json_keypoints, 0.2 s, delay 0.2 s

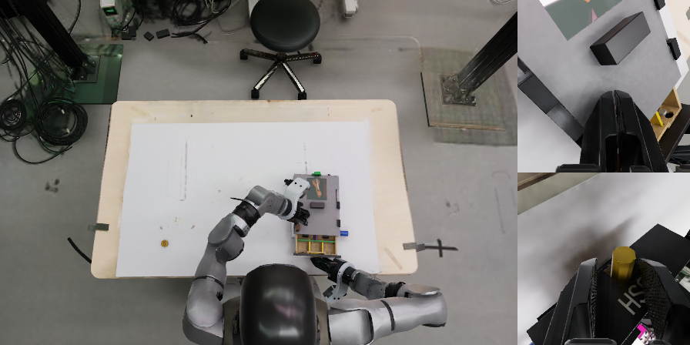R 144 -142 42, 42 64 -65, 1 71 71, 29. L 272 -115 81, -5 -65 -76, -54 -63 57, 0. Camera 65 38 1115, 31 -1 -95, -1 -100 1
{"right": {"points": [93.5, -219.1, 119.6, 143.2, -159.7, 24.7, 143.8, -125.2, 59.2]}, "left": {"points": [277.7, -37.0, 172.6, 266.7, -120.9, 87.0, 277.4, -108.4, 75.7]}}

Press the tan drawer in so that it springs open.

{"right": {"points": [76.6, -215.6, 115.9, 129.3, -156.1, 22.6, 128.6, -121.0, 57.9]}, "left": {"points": [275.4, -33.5, 166.8, 264.2, -114.3, 78.3, 274.8, -101.4, 67.3]}}
